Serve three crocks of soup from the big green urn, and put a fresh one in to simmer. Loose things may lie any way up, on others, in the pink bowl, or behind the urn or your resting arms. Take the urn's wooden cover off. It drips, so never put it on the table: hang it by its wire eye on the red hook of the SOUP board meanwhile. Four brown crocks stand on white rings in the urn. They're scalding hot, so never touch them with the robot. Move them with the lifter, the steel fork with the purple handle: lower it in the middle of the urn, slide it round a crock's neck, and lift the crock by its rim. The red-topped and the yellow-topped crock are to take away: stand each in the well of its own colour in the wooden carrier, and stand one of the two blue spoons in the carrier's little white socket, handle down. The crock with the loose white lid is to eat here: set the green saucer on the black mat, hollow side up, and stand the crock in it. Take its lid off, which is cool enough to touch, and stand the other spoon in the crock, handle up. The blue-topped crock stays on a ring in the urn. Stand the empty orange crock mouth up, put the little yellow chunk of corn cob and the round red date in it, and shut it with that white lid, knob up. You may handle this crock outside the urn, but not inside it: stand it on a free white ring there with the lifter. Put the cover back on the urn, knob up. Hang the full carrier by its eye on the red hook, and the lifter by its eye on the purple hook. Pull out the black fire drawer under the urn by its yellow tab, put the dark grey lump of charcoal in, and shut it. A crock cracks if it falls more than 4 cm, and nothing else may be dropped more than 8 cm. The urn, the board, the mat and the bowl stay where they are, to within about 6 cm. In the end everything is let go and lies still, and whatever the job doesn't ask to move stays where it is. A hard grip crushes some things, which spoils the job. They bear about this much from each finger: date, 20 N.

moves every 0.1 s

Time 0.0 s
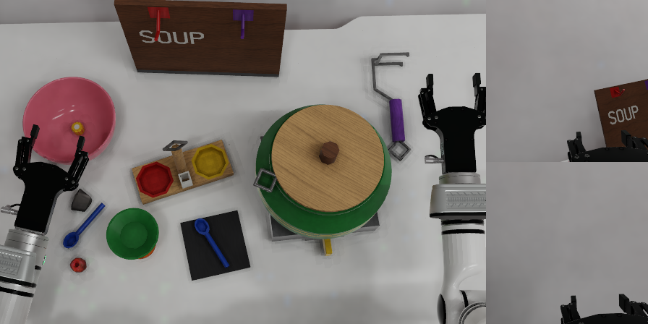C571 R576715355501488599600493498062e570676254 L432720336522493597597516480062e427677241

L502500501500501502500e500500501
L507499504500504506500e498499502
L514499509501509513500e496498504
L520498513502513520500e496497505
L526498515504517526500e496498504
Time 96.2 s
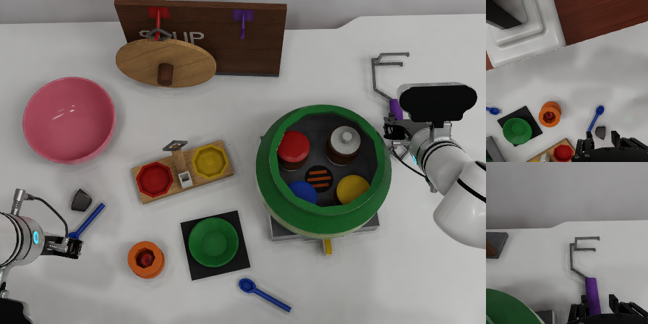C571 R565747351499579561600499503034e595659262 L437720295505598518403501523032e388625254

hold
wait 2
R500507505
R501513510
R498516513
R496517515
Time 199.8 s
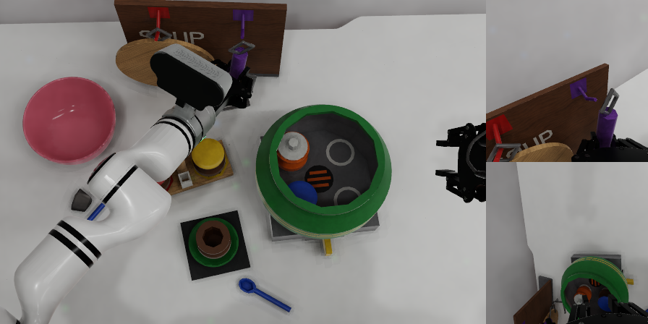C571 R560689315474588539500540409032e616598246 L498724363538557573585509448020e433670260

L503506501500498497490e501499501
L502506502500498497490e501499501
L502505503501499498490
L502503502
L502500500
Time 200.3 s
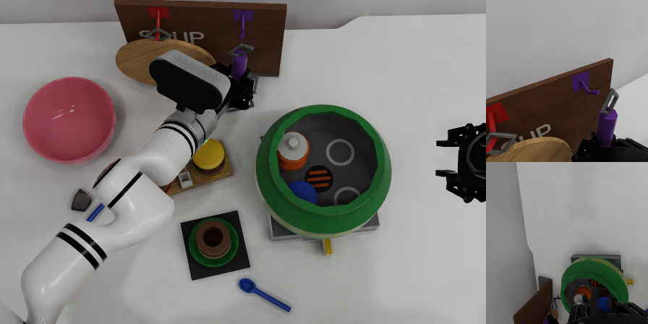C571 R560689315474588539500540408032e616598246 L498727364538555574587505451020e435670260

L501499500
L502498500
L502498500
L502498500
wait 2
L501500503
L501501506
L501501505
L500500505499500500490
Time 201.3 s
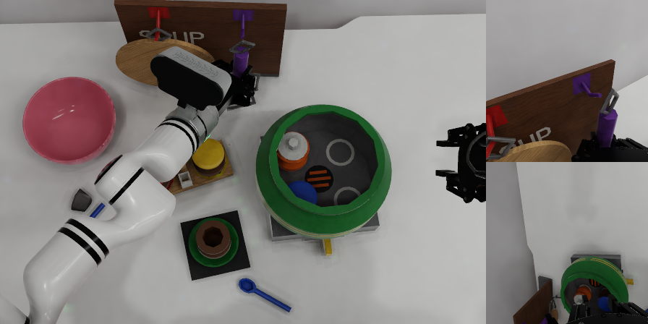C571 R560689315474588539500540408032e616598246 L499727365539555574587504451020e436669261

L500501507
L499500506
L500501504499501501490
L500503505498501501490
L499503507498500501490
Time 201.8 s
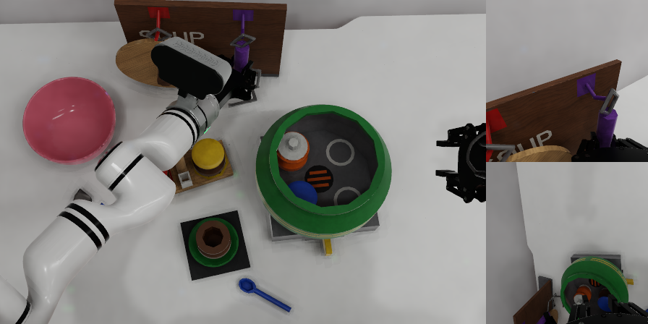C571 R560689315474588539500540408032e616598246 L499728368539557572587502451020e436666265

L499502507
L500502506498500501490
L499503506e501487514
L499502506499500501490
L497502506
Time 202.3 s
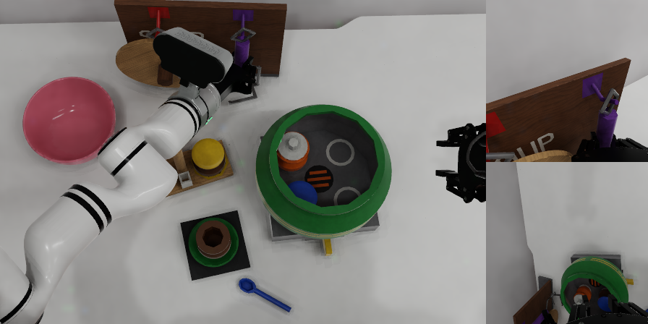C571 R560689315474588539500540408032e616598246 L499729370539559571587501452019e437662270

L499502505499501501490
L499504504
L499502505499500501490
L498503504
L499503504
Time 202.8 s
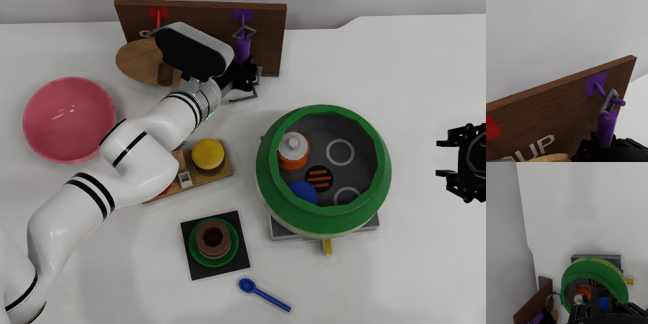C571 R560689315474588539500540408032e616598246 L499731372539561569587500451019e439659273

L498505504
L499503502
hold
hold
hold
L500500500500500500514
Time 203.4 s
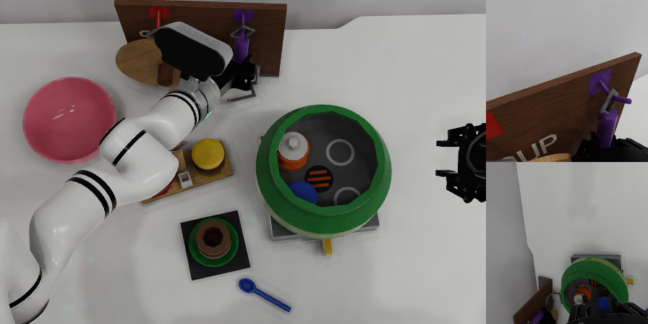C571 R560689315474588539500540408032e616598246 L499732372538561569587501451020e440658274

L500500500500500500509
L500500500500500500506
hold
hold
hold
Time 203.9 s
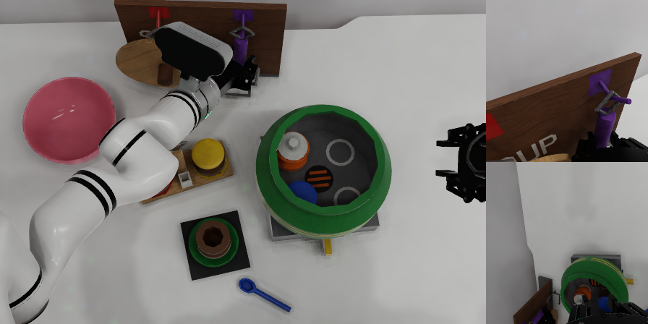C571 R560689315474588539500540408032e616598246 L499732372538561569587501451028e439659274

hold
hold
L497496495
L494491491
L485486487498497501500
L480482485497495501500
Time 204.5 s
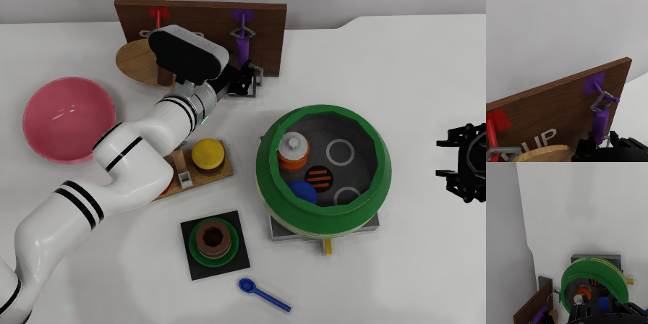C571 R560689315474588539500540408032e616598246 L497727368537562569588500452028e434661271

L474480488495492502514
L468482491493489503514
L464487494492487503509
L462493495491485503500
L463502495491486503500
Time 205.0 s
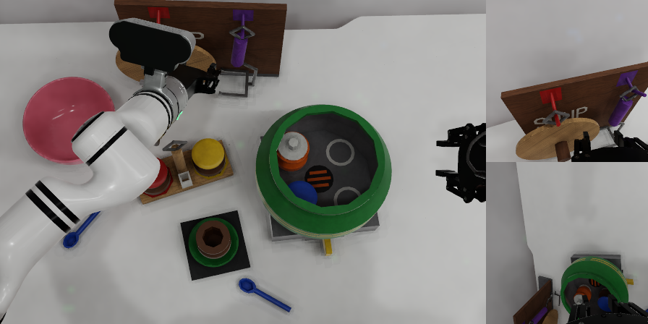C571 R560689315474588539500540408032e616598246 L481721363520573565596498473041e428660269

L472505497493489503500
L478506497494491502500
L484507498495492501500
L486509499496493501500
L489509499496495501500
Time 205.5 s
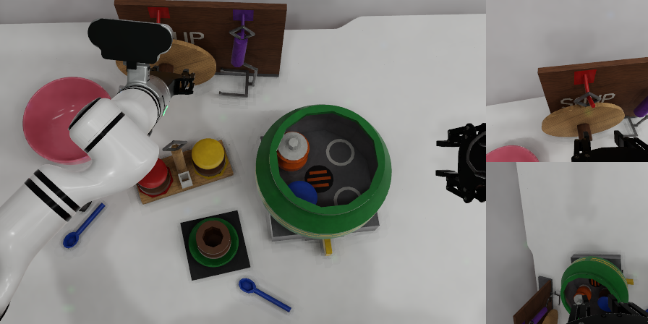C571 R560689315474588539500540408032e616598246 L471725361509580560599499487041e429659271

L492507499497496501500e501495505
L494506499498496501500
L494503500499497501500
L495504499498497501500
L496506499498497500500
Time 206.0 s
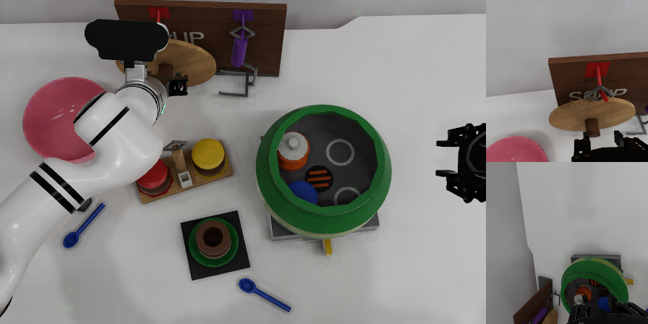C571 R560689315474588539500540408032e616598246 L468727361504582557600500493041e430658273

L496506499498497500500
L497505499498498500500
L500502499
hold
hold
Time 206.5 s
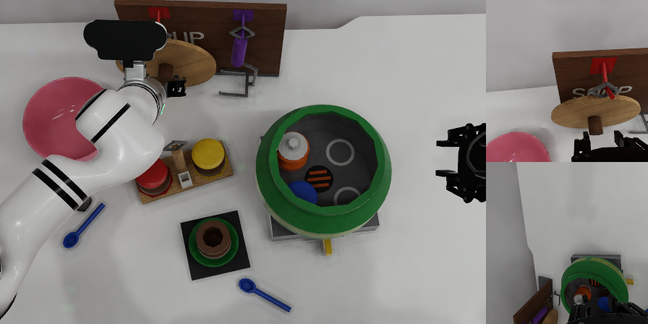C571 R560689315474588539500540408032e616598246 L467729360503583556600500495041e432657273

hold
L500507504
L501514509
L502518511
L503518512
L502516511
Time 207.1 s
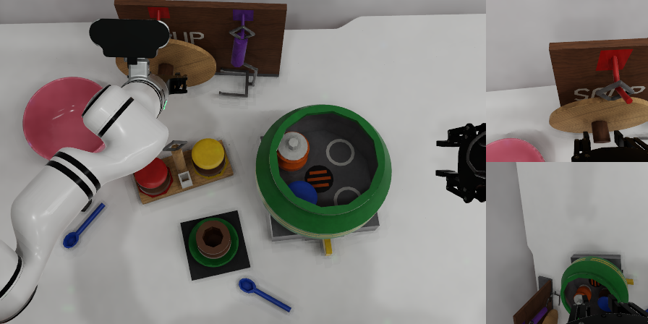C571 R560689315474588539500540408032e616598246 L467737365503583555600500495041e436657275

L502512509
L503507505
L502504503
L501502502500500500490
L500500501500500500490
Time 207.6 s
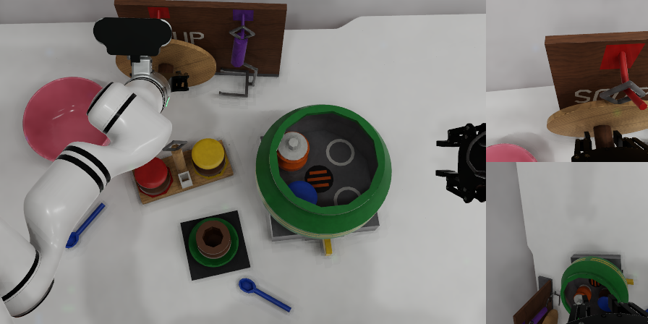C571 R560689315474588539500540408032e616598246 L467740367503583555600500495035e440656276

L501500500501500500493
hold
Le498497502
Le498497502
L499498502
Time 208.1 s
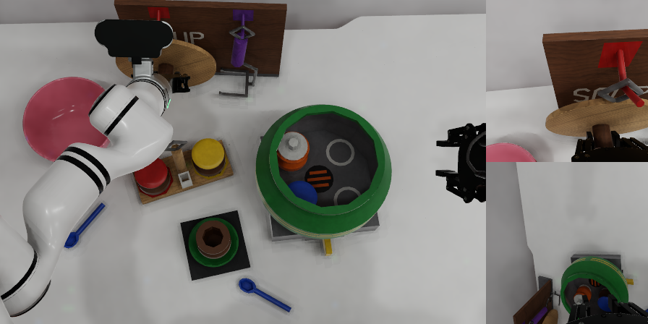C571 R560689315474588539500540408032e616598246 L468740367503583556600500495031e440656276

L500499501500500500468
L501500499499500500468
L500500499500500500477
L500500500500500500477
L500500500500500500476
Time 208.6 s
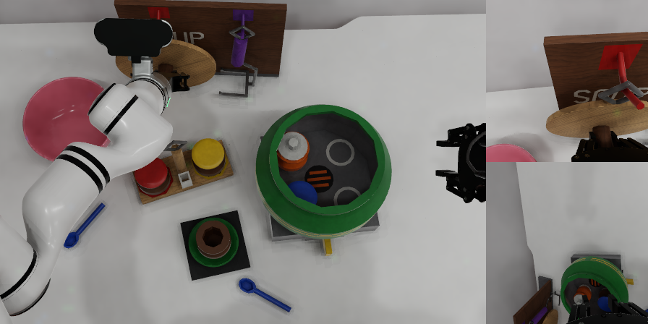C571 R560689315474588539500540408032e616598246 L468739367502583556600500495024e439655276

L500497499
L500494498
L499491494
L497489491
L496490488
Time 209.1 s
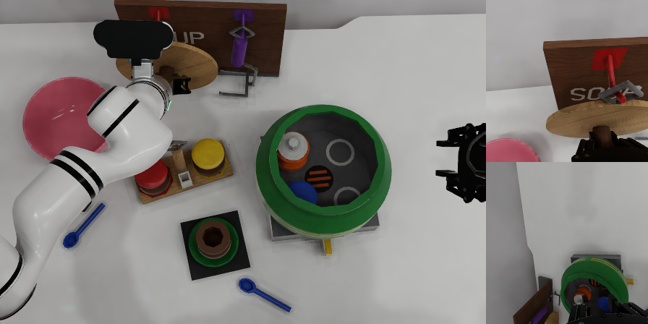C571 R560689315474588539500540408032e616598246 L468736364503583556600500495024e436656275

L495491485
L495487484
L495482484
L496481491
L497483496
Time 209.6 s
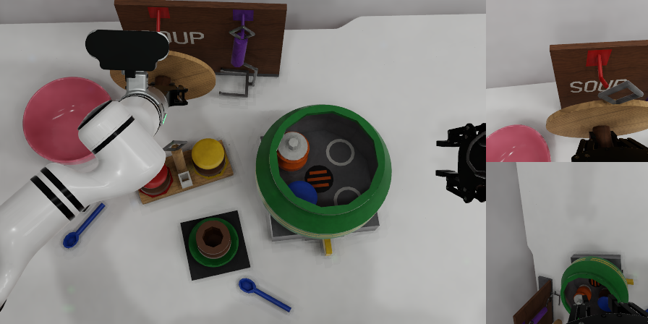C571 R560689315474588539500540408032e616598246 L468728357503583556600500495024e429657273

L497490499
L499495501
L499498501
L499499502
L499498502
L499498502
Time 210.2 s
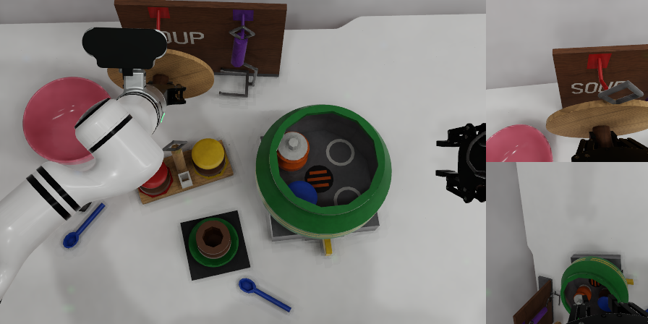C571 R560689315474588539500540408032e616598246 L467727357502583556600500495024e428657273

hold
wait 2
L502493499497497497490
L504488498494494494490
L506481497492491492490
L508478494490490491490
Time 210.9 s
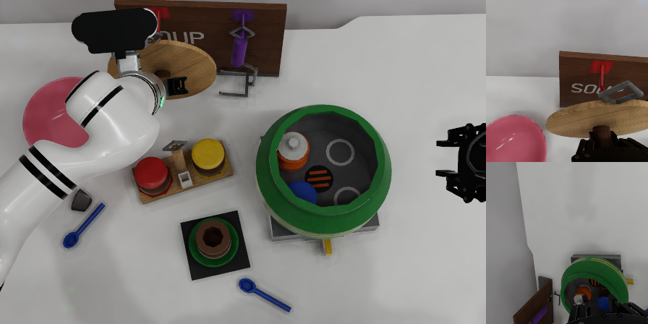C571 R560689315474588539500540408032e616598246 L470721355506587548599490506024e430653276

L512477494489489490490
L513478493488489490490
L515479491488489490490
L517480491489488490490
L519483490489489490490
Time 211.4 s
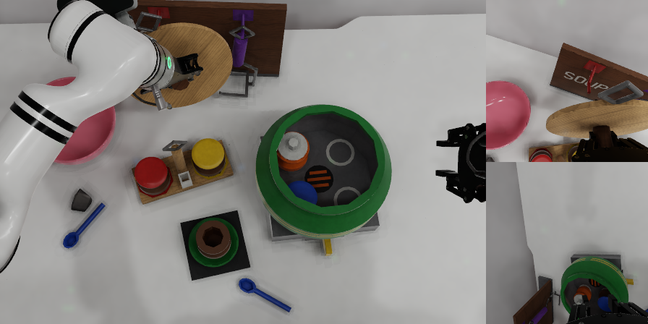C571 R560689315474588539500540408032e616598246 L478710352515594532592475530024e435643283

L520485489488489489490
L521487488488489489490
L522487488488489490490
L524489487488489490490
L524491487489489489490
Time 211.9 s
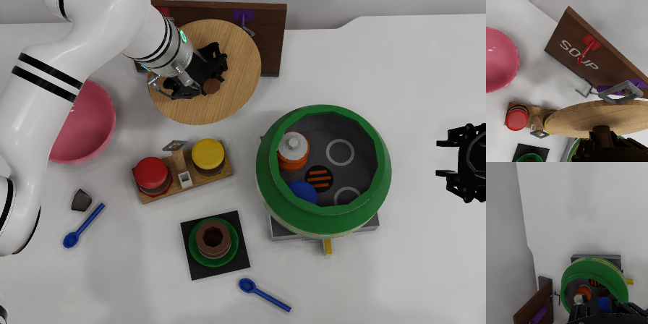C571 R560689315474588539500540408032e616598246 L489703346529594518577466555024e442637286

L524493486489489489490
L525495485488489489490
L526497485488490489490
L526498485488490489490
L527499485488489489490
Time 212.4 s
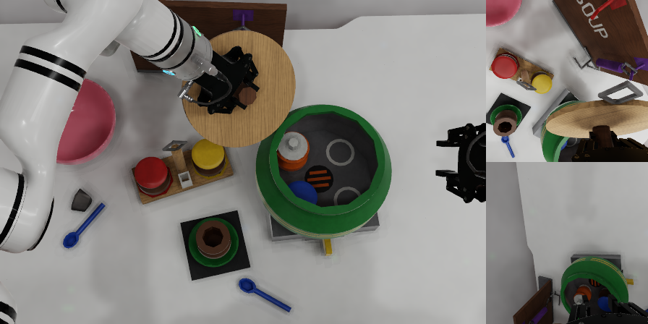C571 R560689315474588539500540408032e616598246 L502700340546589507556466576024e445636286

L527500485488489489490
L526503485488489489490
L525505485488489489490
L526506485488490489490
L526506485488489489490
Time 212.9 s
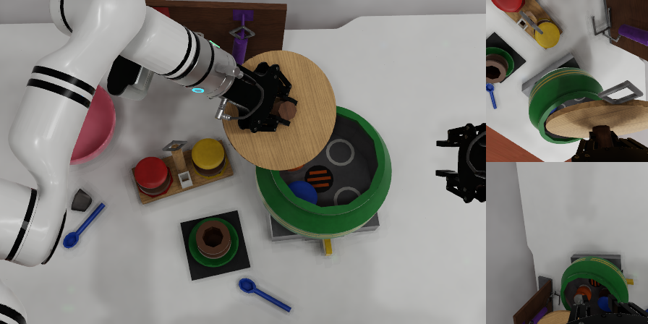C571 R560689315474588539500540408032e616598246 L515701334562579501532474591024e446642284

L525509485487489489490
L525511485488490489490
L522513487488489489490
L519513488490490490490
L514510491493493493490
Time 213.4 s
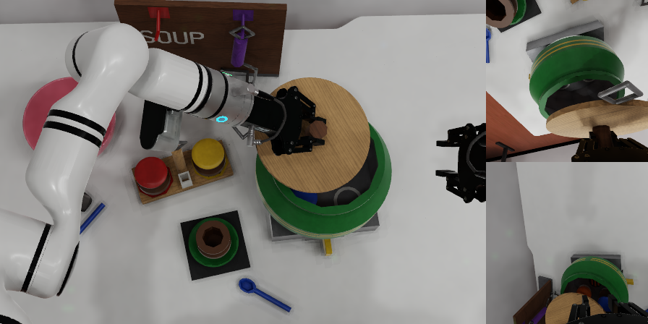C571 R560689315474588539500540408032e616598246 L526706329575567501510488599024e447653279

L511509493494495494490
L509508495494495494490
L507509494494496495490
L507507495496497496490e495505496
L506506496496497497490e493505497
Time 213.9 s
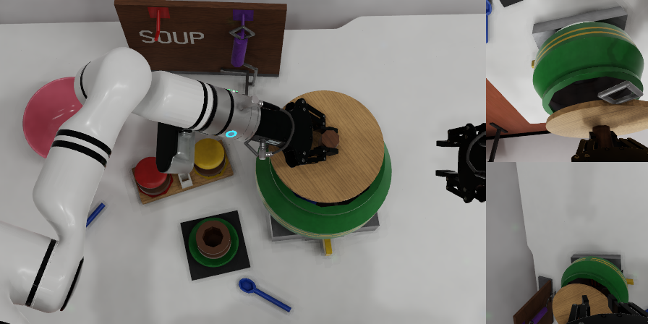C571 R560689315474588539500540408032e616598246 L530710327580560501502495600024e447656276

L501504498497497498490
L501505498498497498490
L504506497497497497490
L505507495497498497490
L503503497
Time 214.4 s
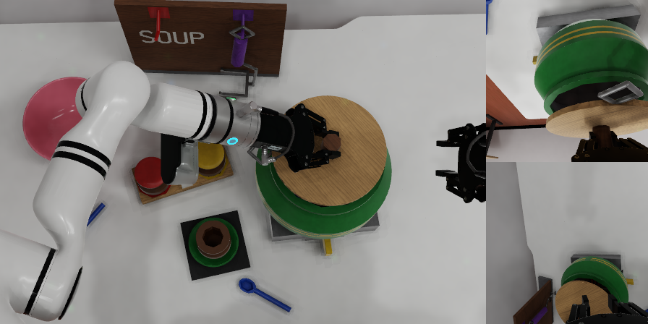C571 R560689315474588539500540408032e616598246 L531712327582557503497499600024e447658274

L501501498
L501500498
L501501498
L501501498
L501501498
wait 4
L500503500
L500506500
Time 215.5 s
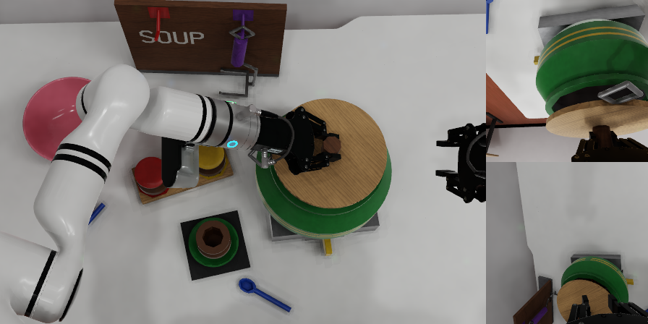C571 R560689315474588539500540408032e616598246 L531713326582557503497499600024e447659274

L500506500
L501503500
L501503500
L502505501
L501506501
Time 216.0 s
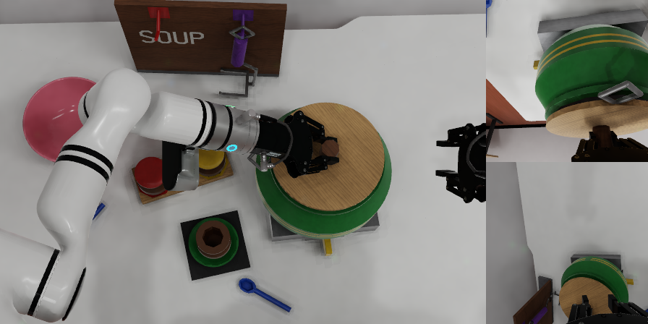C571 R560689315474588539500540408032e616598246 L531716326582557503497499600024e447659274

L501506500
L501503500e497497503
L501502500e496496503
L499502502
L499502502
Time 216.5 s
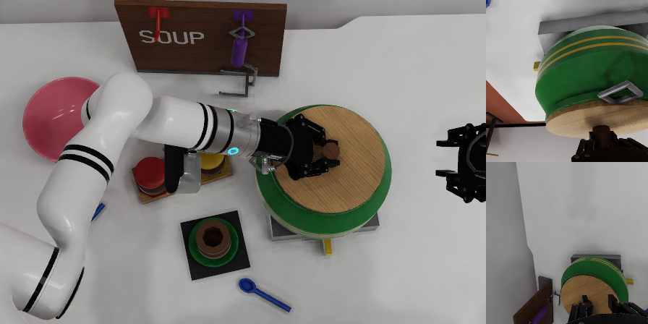C571 R560689315474588539500540408032e616598246 L532718326583556503497500600024e447658275

L499501501
L499501501
L499501501
L499501501
L499501501
L499501501
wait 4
R493510493499502503487 L499501501500500501514
R486520486498504506487 L499501501500500500514
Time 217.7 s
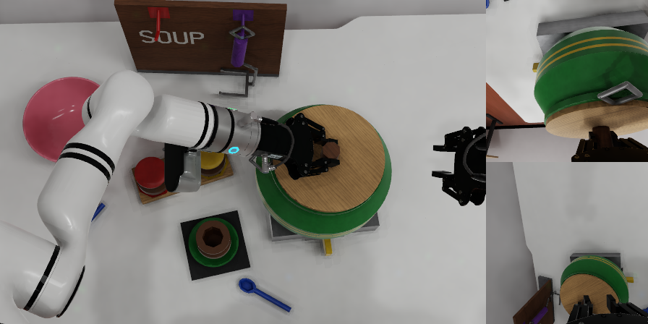C571 R559692313472588539496539408024e617600246 L531719326582557503497499600029e447657275

R483527480497503508492 L500500500499500500512
R482527482497503508500 L502498498
R482527481497505509500 L501498498
R487517488499502506500 L501498499
R488518486498502505500 L496497500
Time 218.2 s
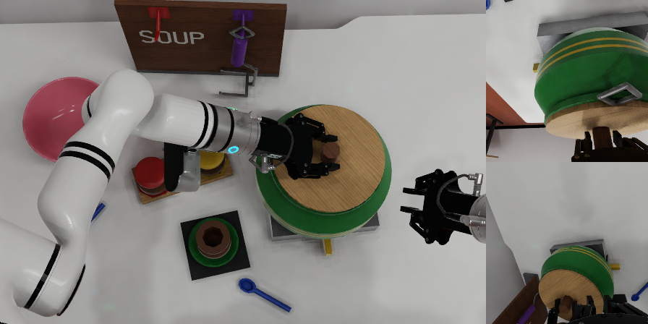C571 R551704305464586537485534407019e619610244 L531718326582557502497500600037e447657275

R484522485498504507500 L492494500
R481527480497504509500 L490494500
R487519486498503507500 L492497499e487502499
R487519486498503506500 L486496499500499500500e479505495
R485523485497504507500 L478493500500497500500
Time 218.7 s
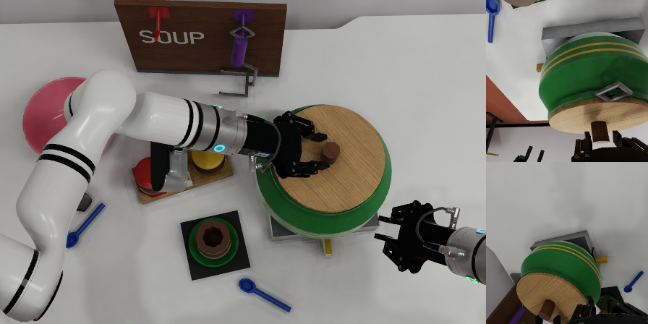C571 R544715297456582536476528407019e621624239 L526715326583556503496500600037e440659274

R481527480496505509500 L474493498500497501500
R487518487498504507500 L482496497
R487519487498504506500 L478499496501497501481
R485523485498504507500 L471500494500494501481
R481526480497505509500 L465502493499493501488
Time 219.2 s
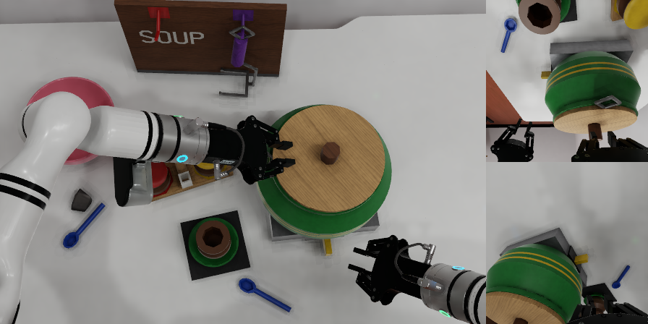C571 R537727289449578536466520408019e619639231 L513712323582557509489500599019e429664266

R486518488498504507500 L476502495500495501500e475504485
R486518487498504506500 L475503494500495501500e475503484
R484522485498504507500 L470502494500493501500
R482526481496505509500 L464505493499492501500
R487517489498504507500 L475504495500495501500
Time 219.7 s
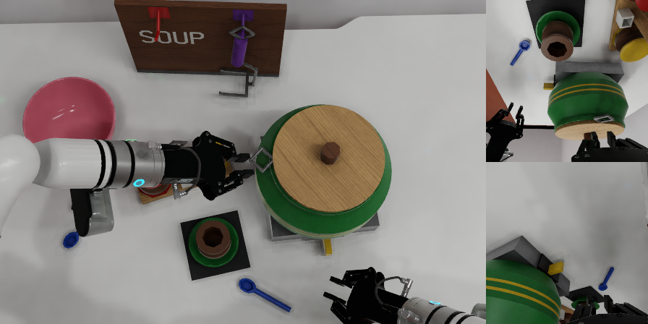C571 R530738281442573536458511410019e614649224 L499714320579558518478500598018e417667255

R487516489498503506500 L475504495499494501500
R485521486498504507500 L470503494499493501500
R483524484498505508500 L462506493500492501500
R489514491499503506500 L476504495500495501500
R493507496499502504500 L477505495499494501500
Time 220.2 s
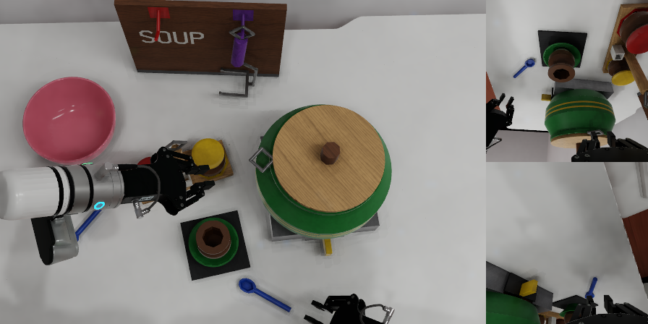C571 R524747274436568537452502412019e611655223 L486715317576560526468501595018e411669244

R494506498500502503500 L471505494500493501500
R492509494499502503500 L463509492499491501500
R495506496 L477505495499494501500
R498502499 L478506496500495501500
L471508495500493500500
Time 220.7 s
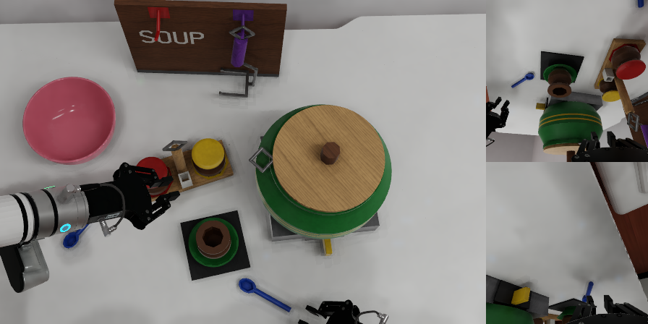C571 R522750272435566537450500413019e609657224 L472719313572561534457501590018e407669233

L464512492499491501500
L478507495499495501500
L479508496500495500500
L472511495500493500500
L465516492498491501500
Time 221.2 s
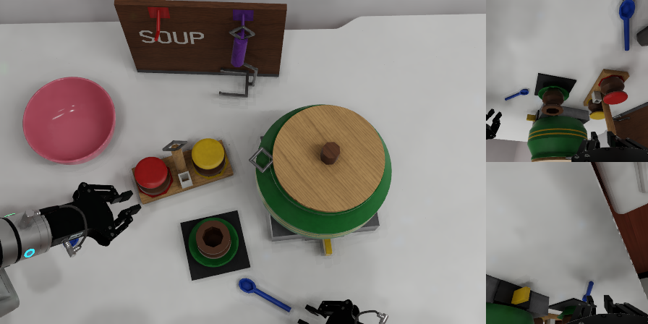C571 R522750272435566537450500413019e609657224 L458724310567562542447501585018e406669223

L479509495499494501500
L480512496499494501500
L474516495500493501500
L469520493499491500500
L482512495499494499500
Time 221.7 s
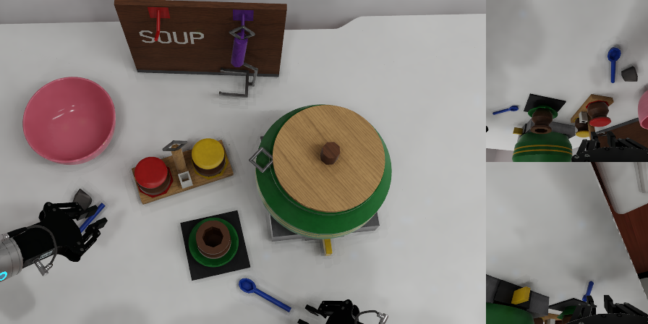C571 R522750272435566537450500413019e609657224 L446731306560564548437500578018e407668216

L483514496499494500500
L478519496500493500500
L473525494499491501500
L485515497499494500500
L489514497499495500500
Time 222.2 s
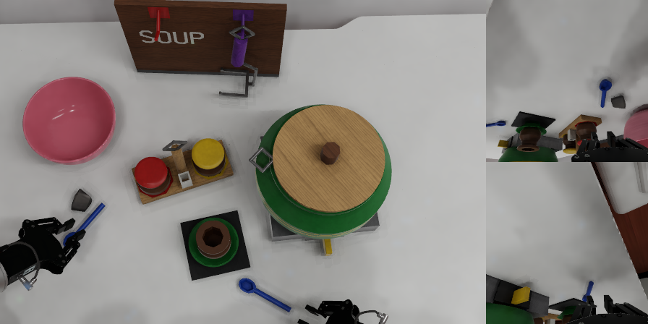C571 R522750272435566537450500413019e609657224 L436740304554565554430500571018e410669212

L487516498500495500500
L487517497500495500500
L490513498500495499500
L493511498499496499500
L495508499e499499499
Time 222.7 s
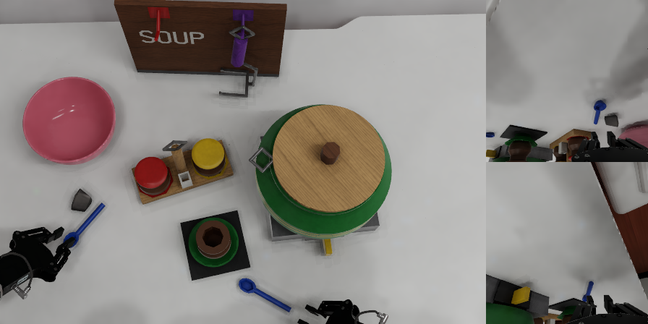C571 R522750272435566537450500413019e609657224 L431747303550565557425500566018e412671212

L496506500500498500500
L496506500
L497507499500498500500
L497506500
L497506500500498500500
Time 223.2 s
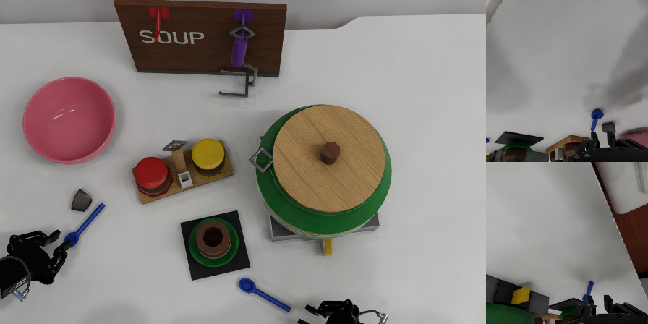C571 R522750272435566537450500413019e609657224 L428750302548565559423500564018e412671212

L498504500
hold
hold
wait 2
R498502501
R496504503
